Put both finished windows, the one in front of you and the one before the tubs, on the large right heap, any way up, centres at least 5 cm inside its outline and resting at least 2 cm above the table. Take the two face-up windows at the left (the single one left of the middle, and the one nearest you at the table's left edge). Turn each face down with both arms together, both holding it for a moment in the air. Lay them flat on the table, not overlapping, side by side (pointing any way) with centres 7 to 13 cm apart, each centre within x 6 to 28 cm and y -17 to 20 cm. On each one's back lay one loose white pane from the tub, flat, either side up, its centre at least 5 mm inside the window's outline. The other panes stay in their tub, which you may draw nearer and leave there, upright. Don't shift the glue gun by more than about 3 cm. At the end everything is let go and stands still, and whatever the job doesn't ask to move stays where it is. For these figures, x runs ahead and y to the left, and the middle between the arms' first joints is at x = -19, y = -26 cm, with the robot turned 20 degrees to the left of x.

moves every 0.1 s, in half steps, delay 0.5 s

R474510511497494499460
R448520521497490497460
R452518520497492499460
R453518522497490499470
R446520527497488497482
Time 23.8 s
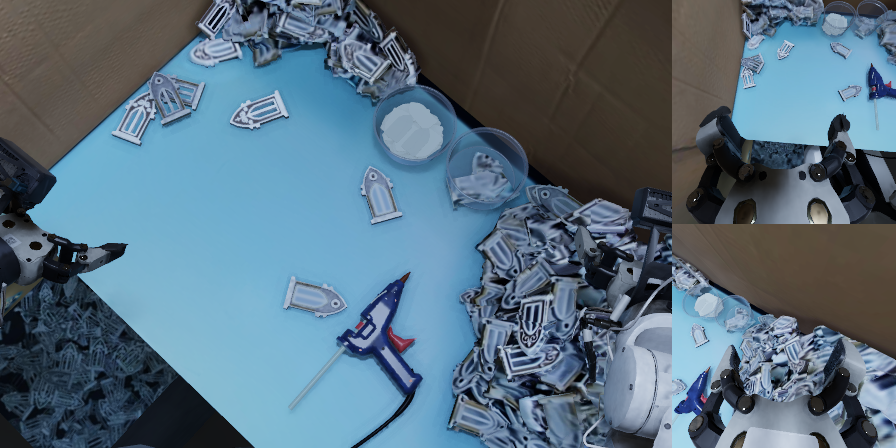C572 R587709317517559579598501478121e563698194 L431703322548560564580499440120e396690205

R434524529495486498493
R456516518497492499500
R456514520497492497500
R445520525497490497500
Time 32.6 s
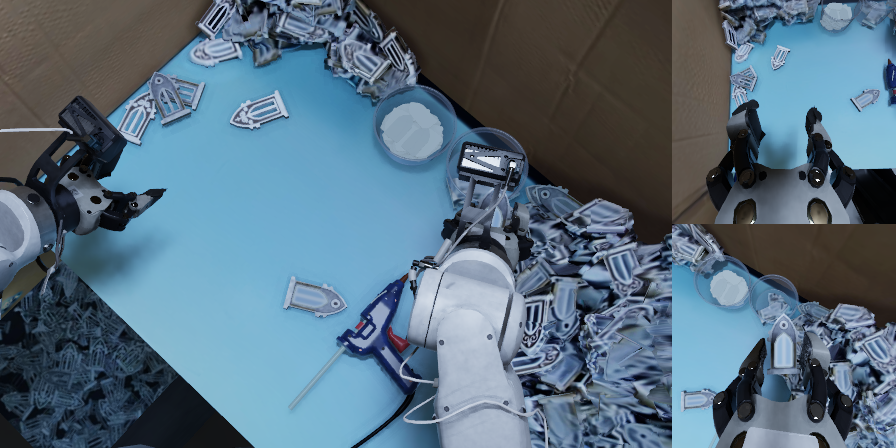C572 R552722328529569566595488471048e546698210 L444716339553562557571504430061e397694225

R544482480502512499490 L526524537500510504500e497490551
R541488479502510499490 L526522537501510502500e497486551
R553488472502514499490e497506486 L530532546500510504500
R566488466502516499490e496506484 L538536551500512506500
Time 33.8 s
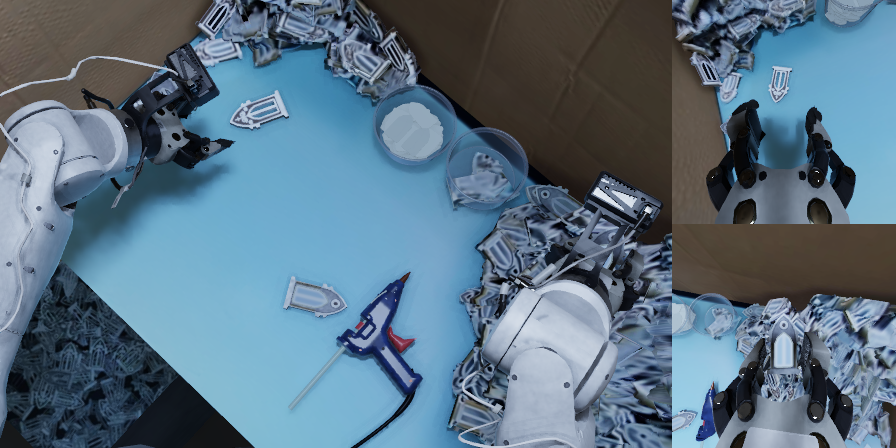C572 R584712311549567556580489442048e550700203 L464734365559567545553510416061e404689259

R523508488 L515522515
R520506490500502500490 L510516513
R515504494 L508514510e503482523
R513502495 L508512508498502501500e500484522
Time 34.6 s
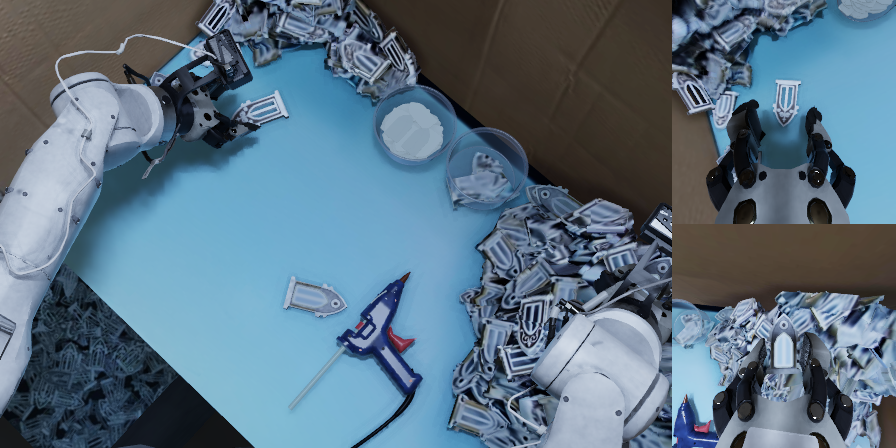C572 R596715305553567553577489437048e550701198 L471743374560568543548512413061e410682272

R506502498 L506506504
L503502503
hold
R501496502
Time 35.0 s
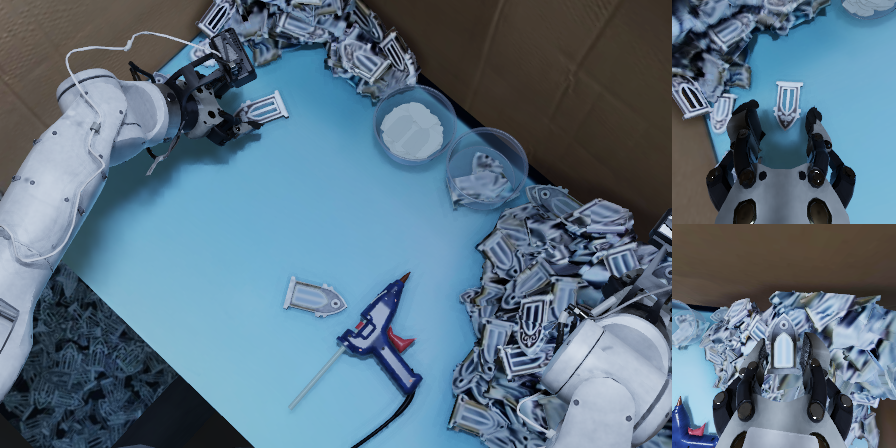C572 R598716304553567552577489437048e549702198 L471746376560569542547512413061e411680275

R501496502
hold
hold
hold
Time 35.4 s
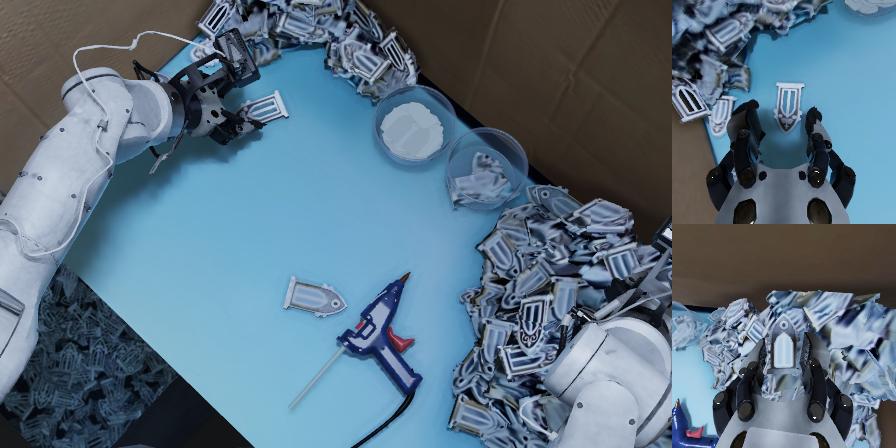C572 R599717303553567552576489436048e549702197 L472746376559569542547513412061e412679276

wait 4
R500502500 L500504496
R500504500 L500508494
R500506500 L500508494
R499508498 L500508496
R499510498 L500510496
R499510498 L500514494
R499512498 L498514496
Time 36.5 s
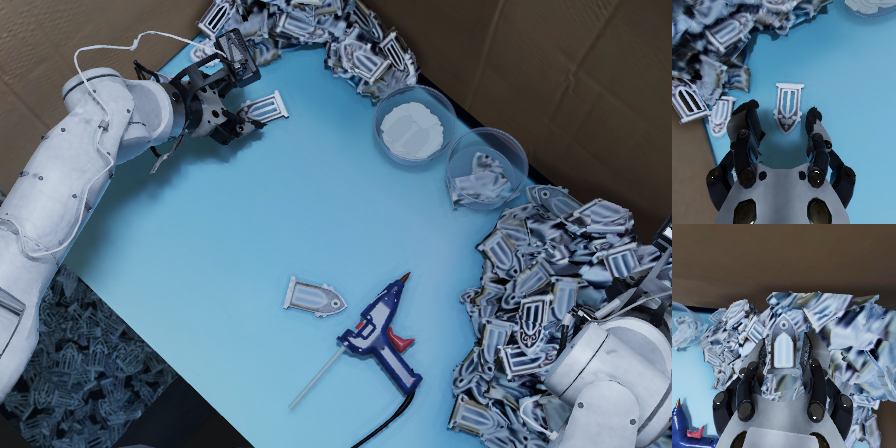C572 R599716304553566553577489437048e549702197 L472747376559569542546513412061e413679276

R499512498e484502502 L498516496
R498512496e484502502 L498510501
R497512497 L500508500
R499512498 L500506500
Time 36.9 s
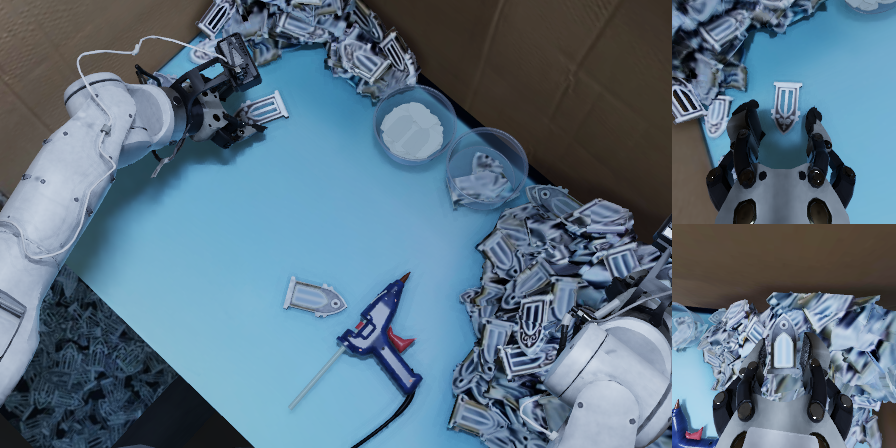C572 R599717304553566553577489437048e548702197 L472748375560569542546513412061e413680276

R497514499 L500508500
R497514499 L498508501
R497516499 L500508500
R497514499 L500508500
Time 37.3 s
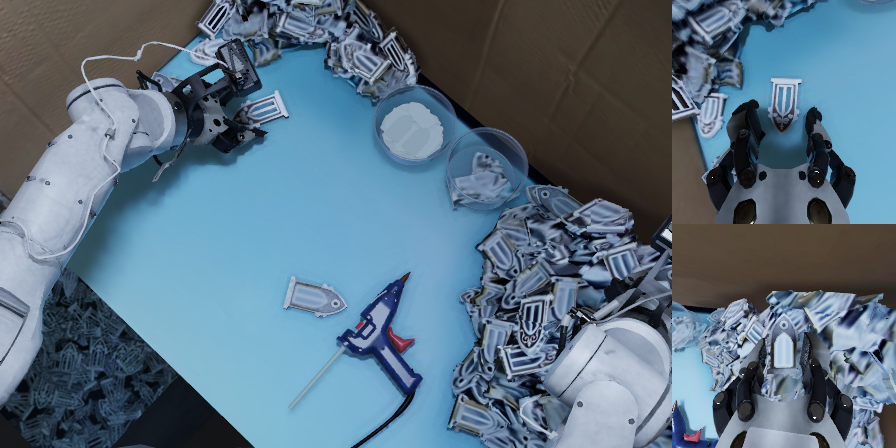C572 R599718304553566553577489437048e547702197 L472751375559569542546513412061e414679276

R497518497 L500508500
R496520495 L497512499
R500500500500500500490 L500500500
L500500500500500500500
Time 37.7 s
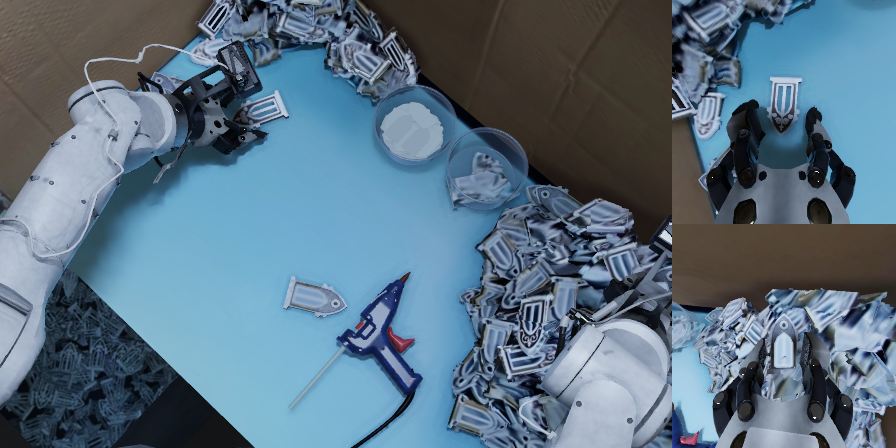C572 R599719304553566553577489437048e547702197 L472752375560569542546513412061e414679277

hold
L497504499
hold
hold
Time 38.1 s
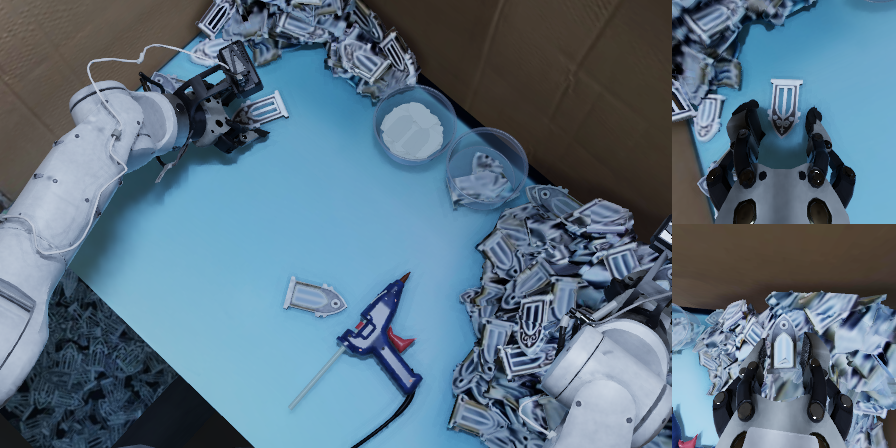C572 R600719304554565554577489437048e547702197 L472752376560568542546513412061e415679278

hold
R500504500
R500506500
R500510500
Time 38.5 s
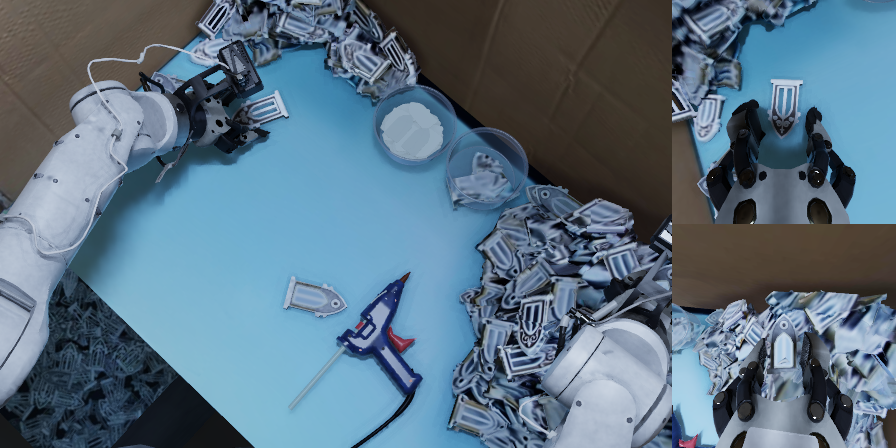C572 R599719304554565554577489437048e547702197 L472752376560568542546513412061e415679278

R500512500
R500500500
R500500500500500500490
hold
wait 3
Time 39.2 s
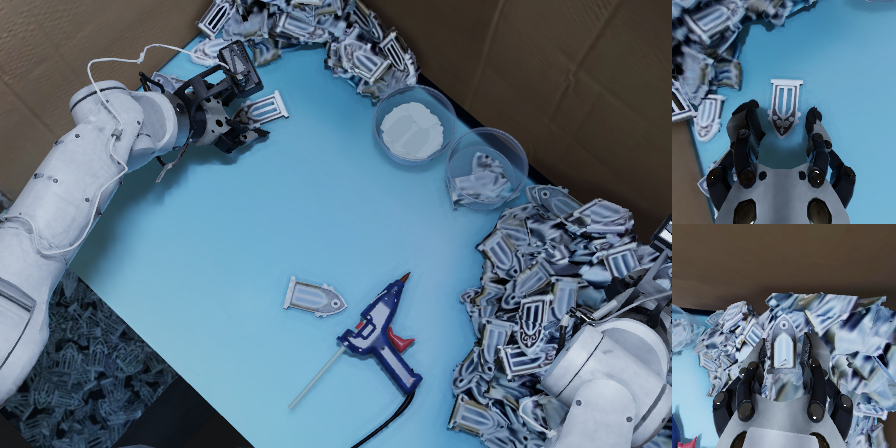C572 R600719305554565554577489437048e547702197 L472752376560568542546513412061e415679278

R500502500500500500514 L500500500500500500460
R500502500500500500512 L500500500500500500460
R500500500500500500510 L499502498500500500460
L499502498500500500460
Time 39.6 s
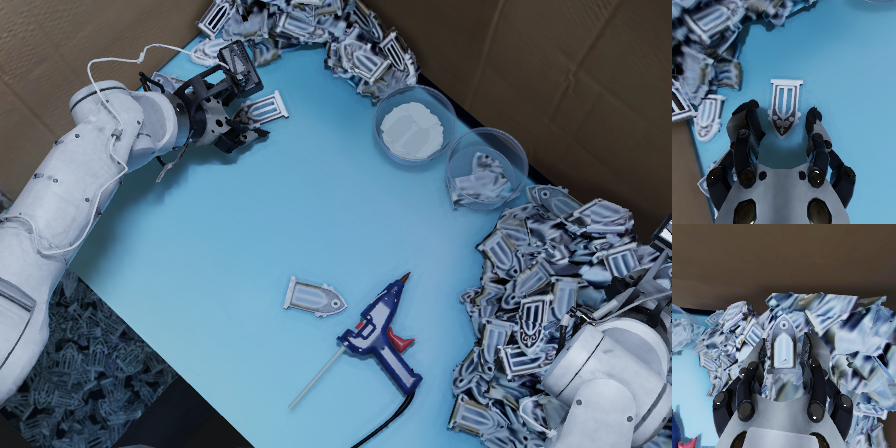C572 R600719305554564554577489437048e547702197 L472752376560568542546513412061e415679278

L499502498500500500460
L499502498500500500460
hold
R496480500500498500500 L499498498
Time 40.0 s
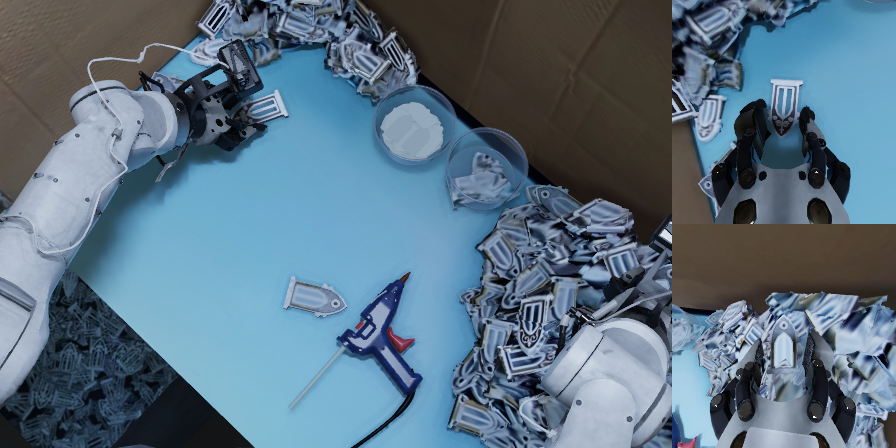C572 R600719305554564554577489437058e547702197 L472752376560568542546513412043e415678278

R492462501500496500500 L499496498
R466464506499480498500 L499492498
R438478508499468498500 L498488501
R453496502497478499500 L499488503
R452500500497476499500 L500486506
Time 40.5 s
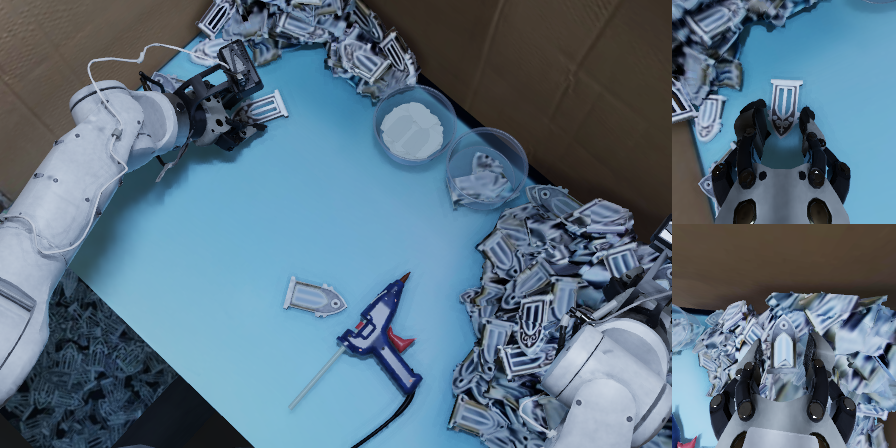C572 R600719304554565554577489437059e547702197 L473752376560568542546513412043e415679278

R436500503497466499500 L500482506
R453500502497478499500 L500484506
R453500502497478499500 L502484506
R437500504497468499500 L502482504
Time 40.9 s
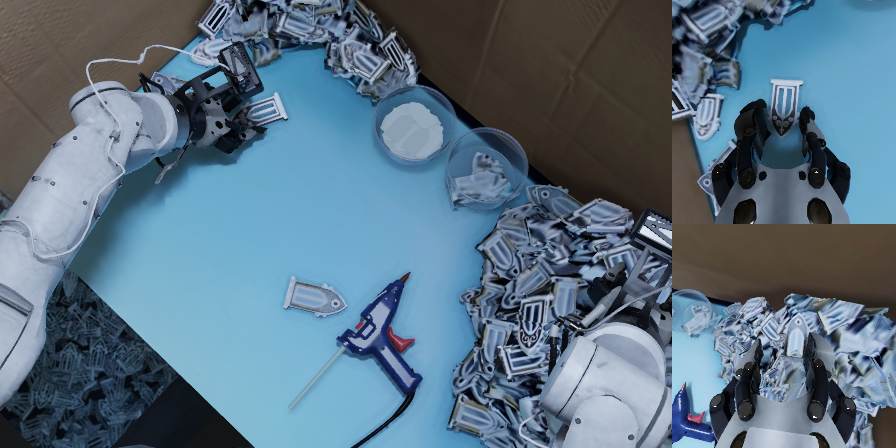C572 R591714305545565561585488449059e548702194 L472752375560569542546513412043e414679277

R453500502497476499500 L500484506
R453502502497476499500 L500484506
R436502503496468500500 L500482504
R453502502497478499500 L500482506e486494503
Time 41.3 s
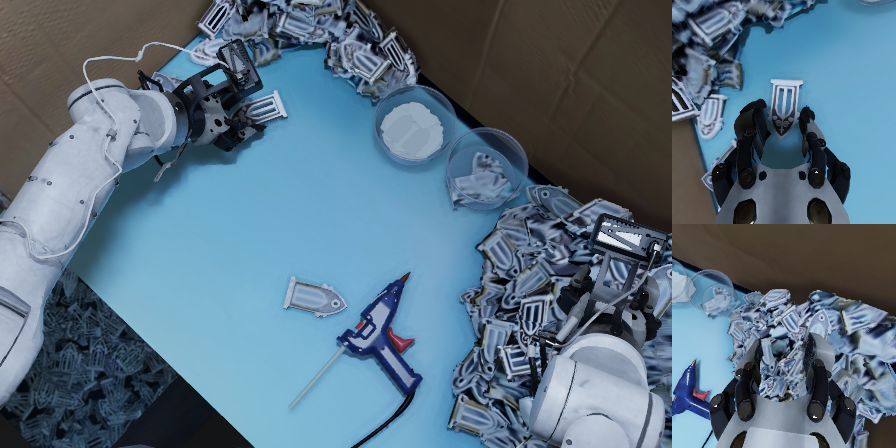C572 R580714306533566567593487467059e549702191 L472750375560569542546513412043e413680276

R455504501497476499500 L500482504e484492504
R436508503497466499500 L500480504
R455504501498478501500 L502482504
R455508501497478499500 L499484503
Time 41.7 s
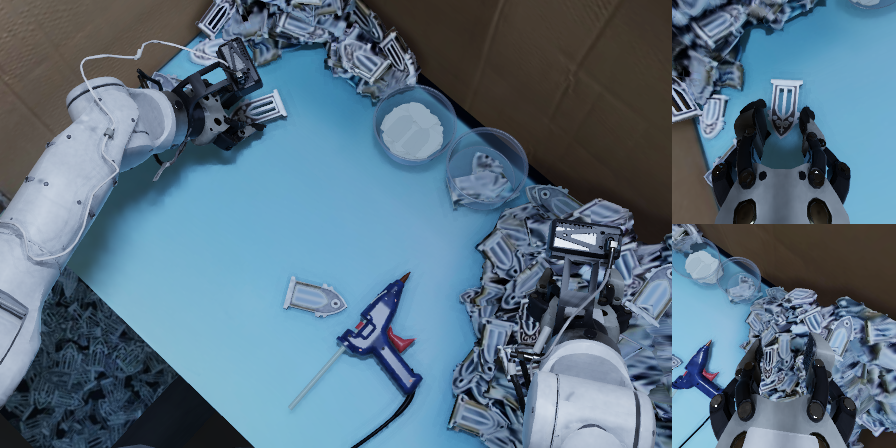C572 R567714306518568571598486488059e551702189 L472749375560569542546513412043e412680276

R439512504497466499500 L497480503
R456508503497476499500 L500482504
R460510503497478499500 L498482501
R439514504497468499500 L496480500
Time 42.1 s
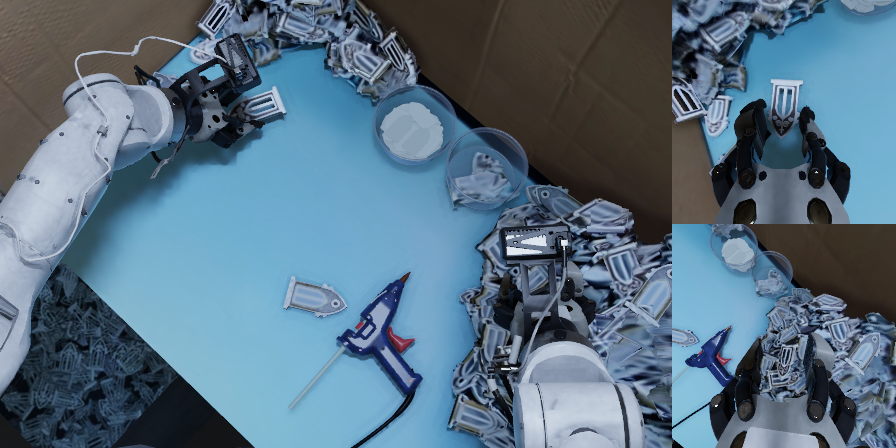C572 R558715307507569572599486504059e552702188 L472747375560569542546513412043e410679276

R456512503497478499500 L496482502
R458514504497478499500e523492508 L497480499
R441520505497468499500e525490513 L494478496
R458516502499476498500 L496482500e480494499
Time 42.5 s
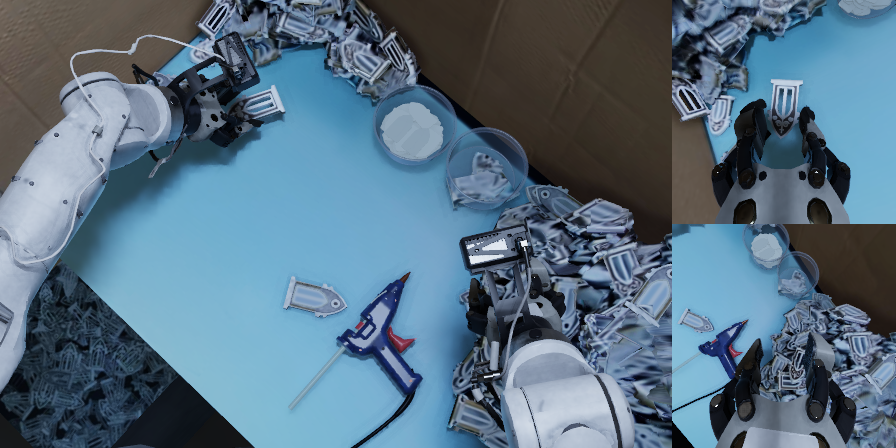C572 R547718306492571570596486525059e554701189 L472745374560569542546513412043e409680275

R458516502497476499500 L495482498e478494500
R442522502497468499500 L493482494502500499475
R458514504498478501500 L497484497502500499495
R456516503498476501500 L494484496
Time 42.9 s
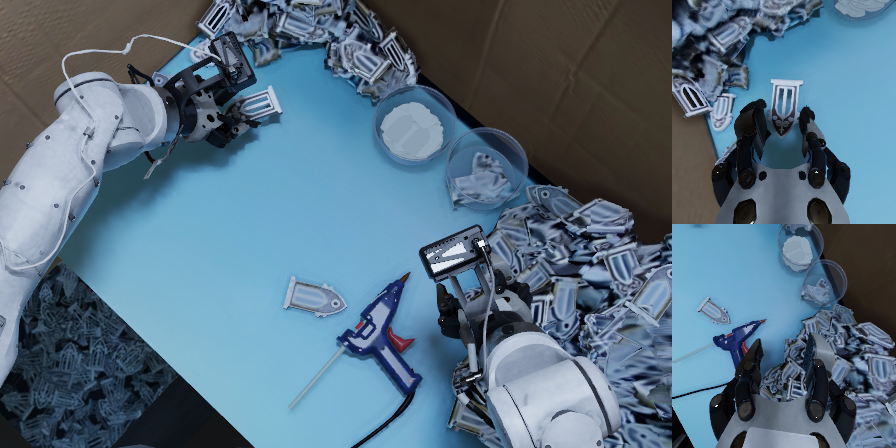C572 R537721307480572567590486541059e557701190 L471743373560569542546513412043e407680273

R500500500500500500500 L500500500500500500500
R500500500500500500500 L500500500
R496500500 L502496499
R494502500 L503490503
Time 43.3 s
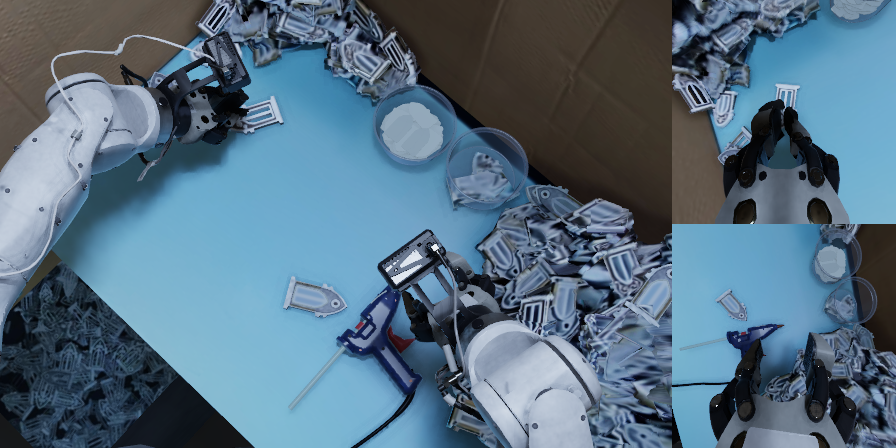C572 R526725306467573560580487559059e559700193 L469741371560569541546513412000e403680272

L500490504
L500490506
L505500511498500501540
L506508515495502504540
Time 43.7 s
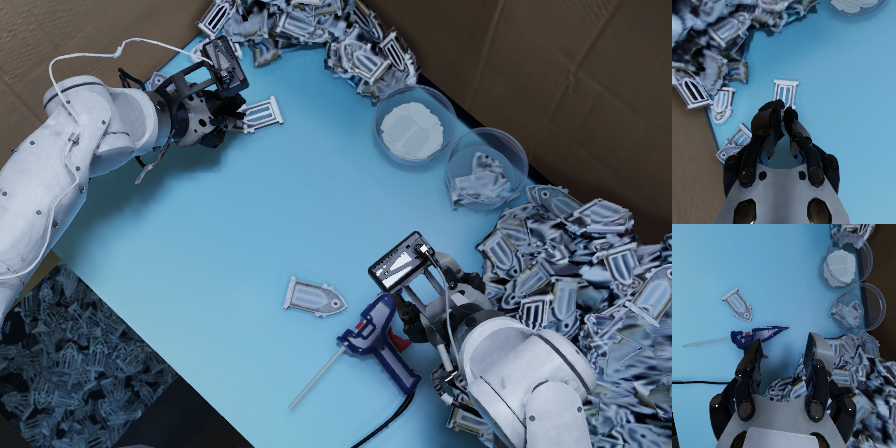C572 R524726306465573558577487563059e559699194 L469742370559569541546512412000e403680272

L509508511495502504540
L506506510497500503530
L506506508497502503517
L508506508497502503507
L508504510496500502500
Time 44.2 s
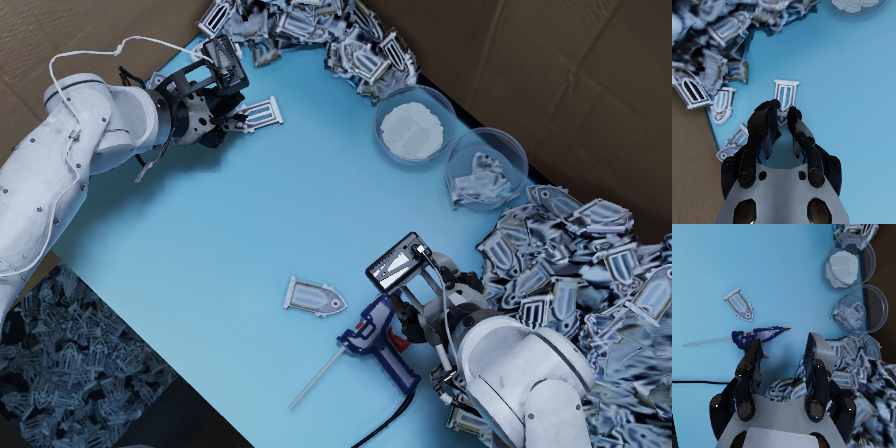C572 R524726306465573558577487563059e559699194 L469743371558571539545511412030e404680273

L508506508496502502500
L508506508497502503500
L508502508
L506496504e500488511
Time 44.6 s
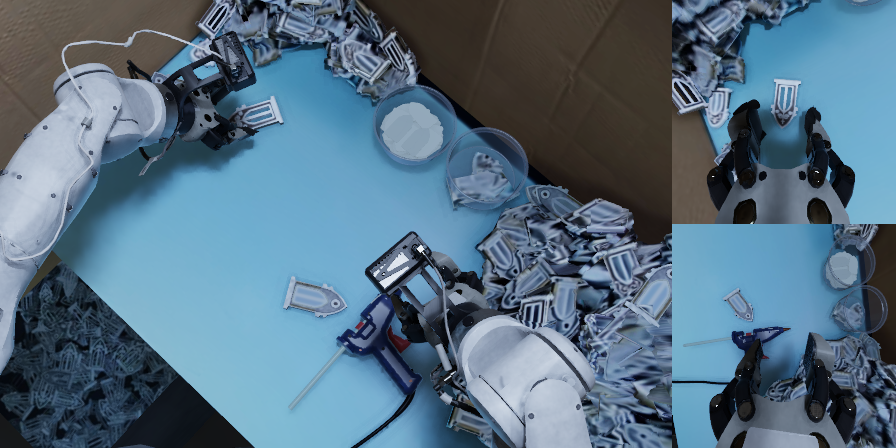C572 R524726306465573558576487563059e559699194 L469745373557574537545510411059e407678276

L503496503e494492507
L500496504
L502494504
L502494504
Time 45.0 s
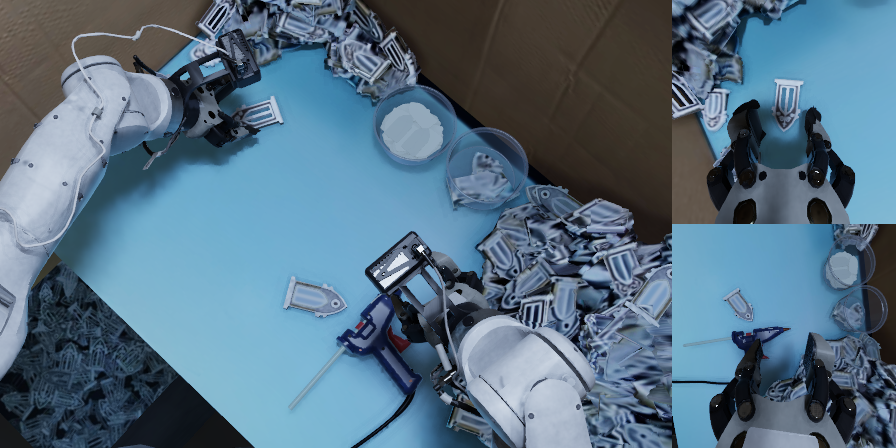C572 R524726306465573558576487563059e559699194 L470747374555576535544509411059e410677279

L503496503
hold
hold
hold
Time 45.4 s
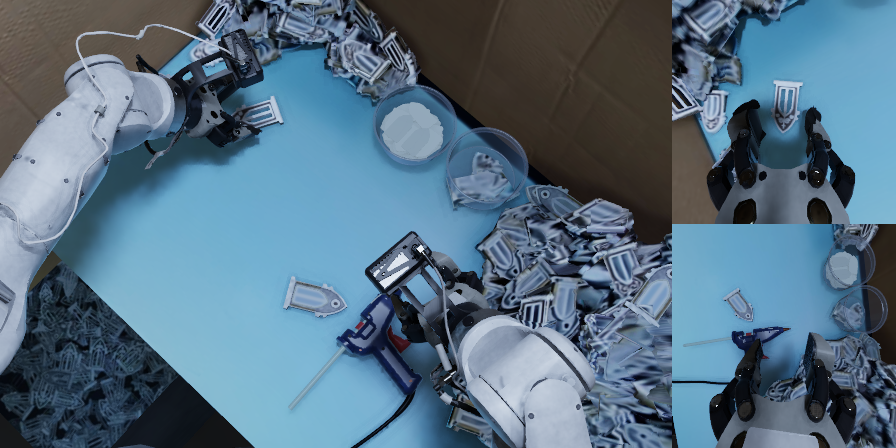C572 R524726306465573558576487563059e559699194 L470747374555576534544509410059e410675280

hold
L497504499
L497508497
L494508496
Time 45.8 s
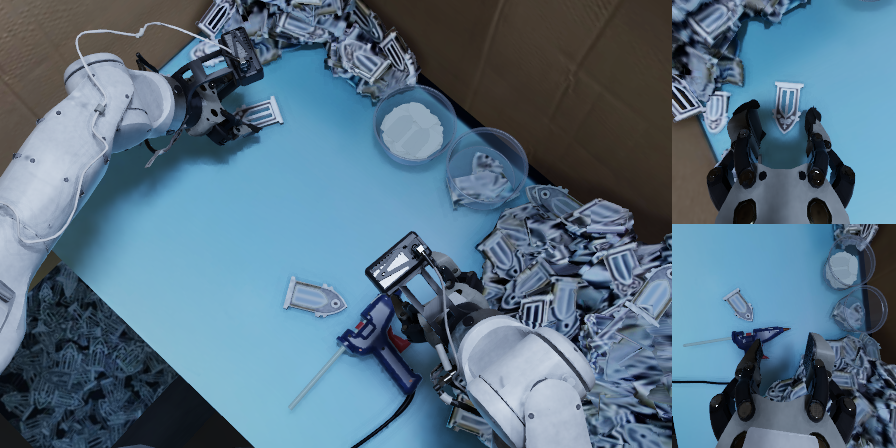C572 R524726306465573558576487563059e559699194 L471747374555576535544509410059e410675280

L494512496
L494514496
L497514497
L499514498
L501514497
L501510497
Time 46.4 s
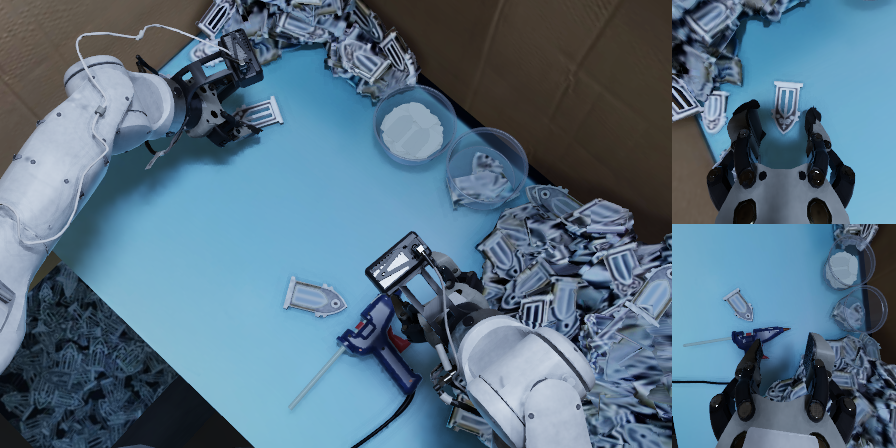C572 R524726306465573558576487563059e559699194 L470748374556575535544509410059e410676280

L502510499e503492507
L502510499e504490509
L496510500
L496510500
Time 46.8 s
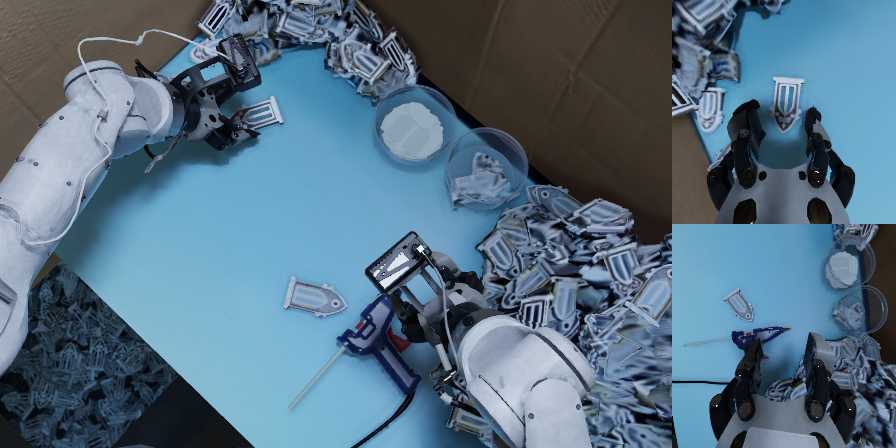C572 R524726306465573558576487563059e559699194 L470750374555576535544509411059e411675280

L498508501
L502508499
L502510499
L499512498
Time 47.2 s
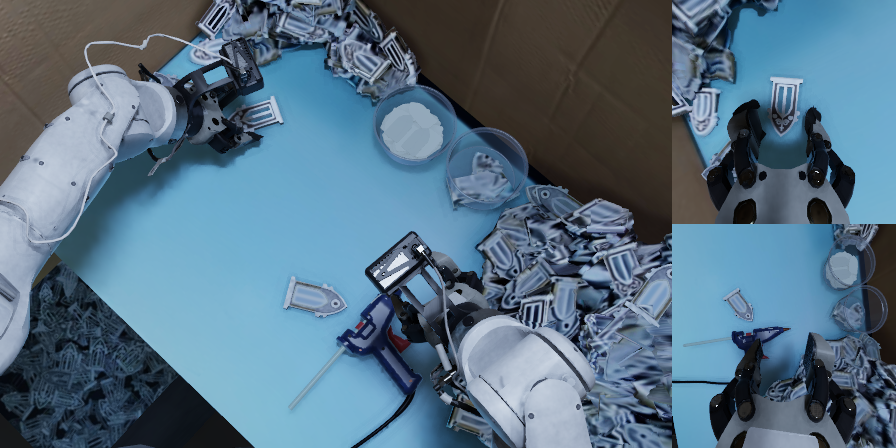C572 R524726306465573558576487563059e559699194 L470752373556575535544509410059e411675281

L500500500500500500500
L500500500
hold
hold
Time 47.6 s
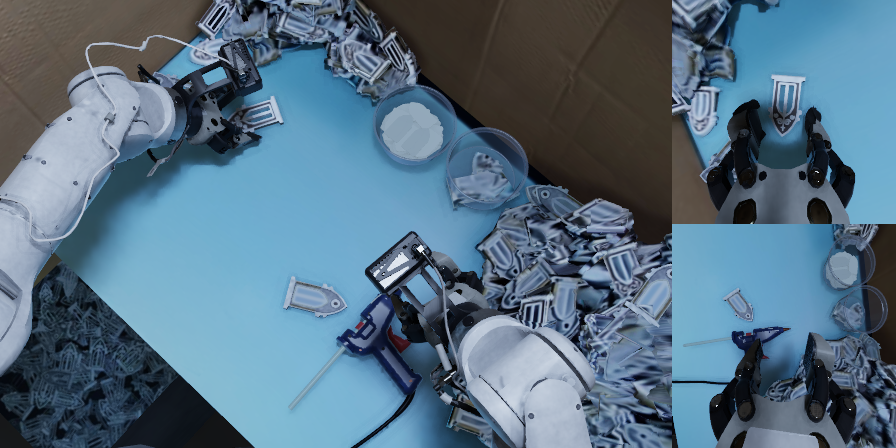C572 R524726306465573558576487563059e559699194 L470753374556575535544509411059e412674281

hold
hold
L502502499500500500460
L502502499500500500460
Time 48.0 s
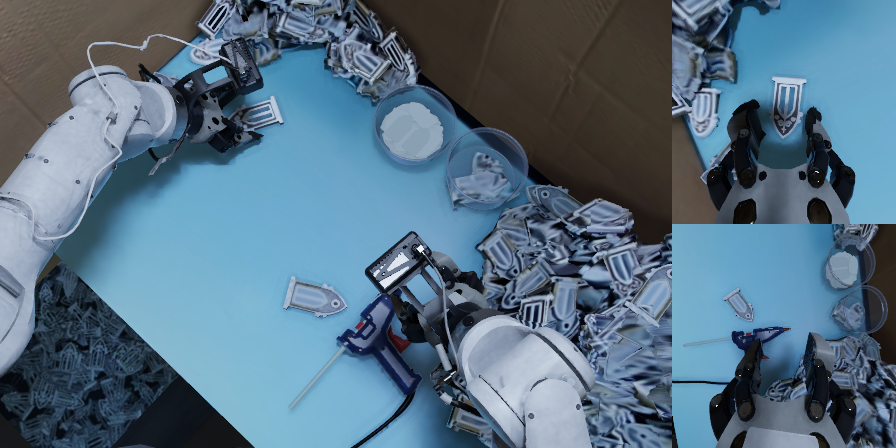C572 R524726306465573558576487563059e559699194 L470753374556575536544509411060e413674282

L499502498500500500460
L498502496500500500460
L499502498500500500460
L497502499500500500460
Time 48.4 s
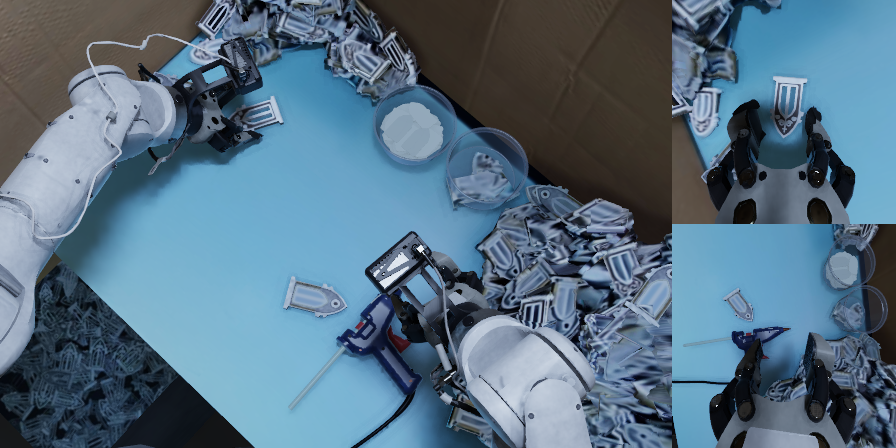C572 R524726306465573558576487563059e559699194 L470753375556575536544509411053e413674282

R486506502500492500500 L496492500
R470510501497482499500 L497480499
R458514502497476499500 L498462501
R452516505498472501500 L501448502
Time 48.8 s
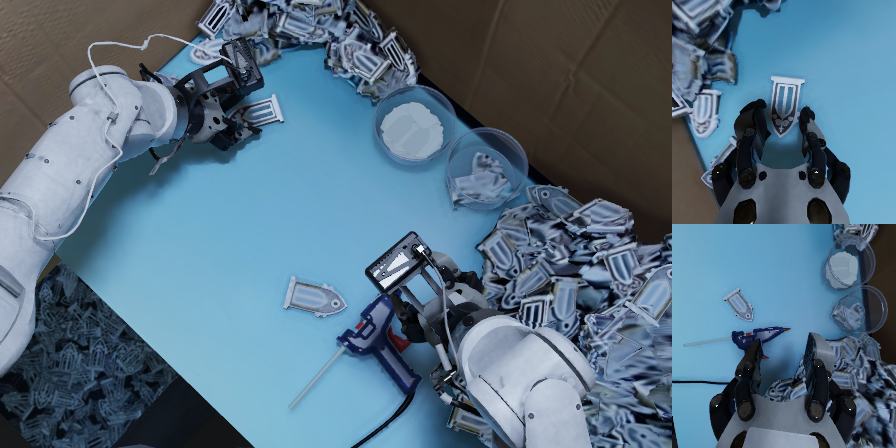C572 R524726306465573558576487563059e559699195 L471752374556574536544509411043e412674281

R448518504496472502500 L492436492
R450516503497472499500 L483430481
R448514504497472499500e516482543 L489454489
R448516504497472499500e522476547 L499482498
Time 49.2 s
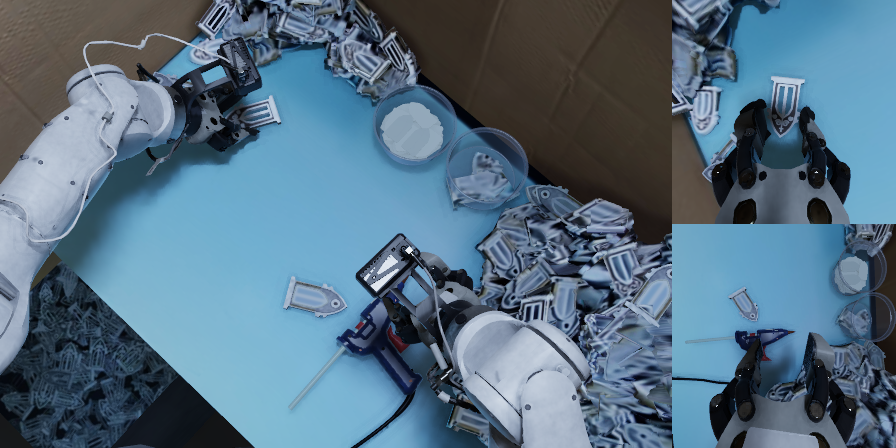C572 R519728306459574553569487571059e560699197 L470750374556575535544509411043e409675280

R454522504497470497500 L503494501
R451524503497470497500 L503492503
R448530504497474499500 L502492504
R452536505498480501500e507476543 L502492504
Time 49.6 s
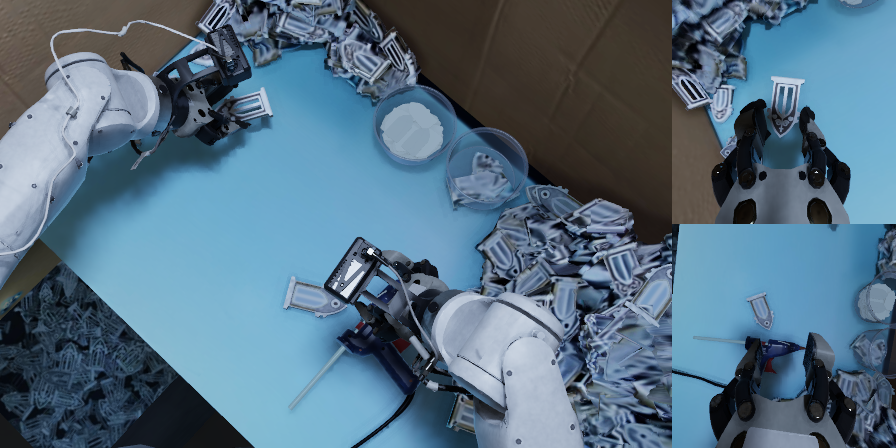C572 R508732306448575541552489585059e560697205 L467740371556575535544509411043e402675277

R462534503498484501500e517472541 L502494504
R482534503498490496500 L503496501
R488530503 L503496501
R485524500499498498500 Le494492507
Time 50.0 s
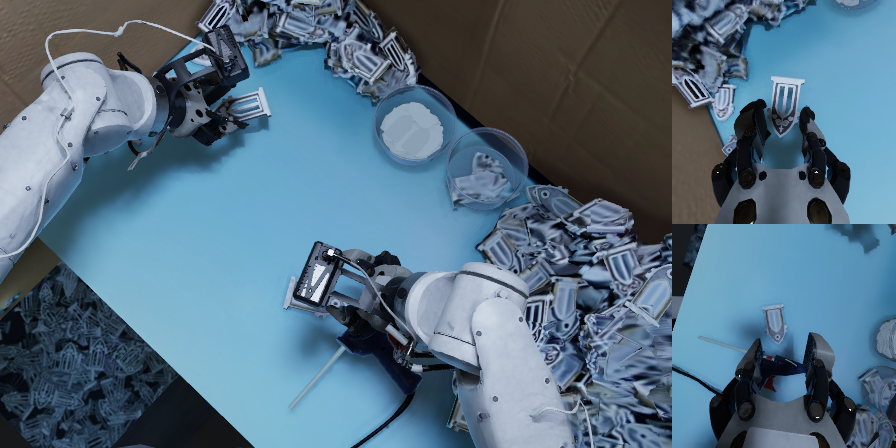C572 R500736306443576530535490593059e561693212 L467740371556575535544509411043e401676276

R487518499e517482519 Le494490507
R487516499500498500500e524476521
R500516500
R498512501
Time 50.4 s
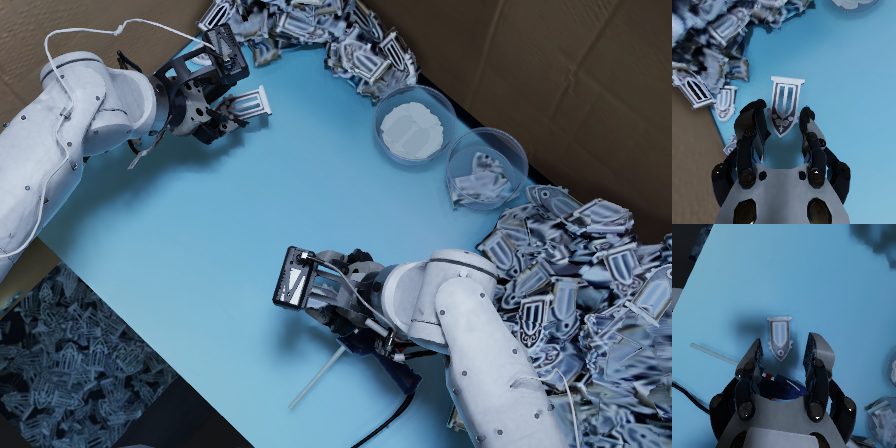C572 R493744306440577523526491596059e562689219 L468739371556575536544509411043e401675277

R496510502500498500500
R493510503e509484516
R492510501e512480519
R501506502
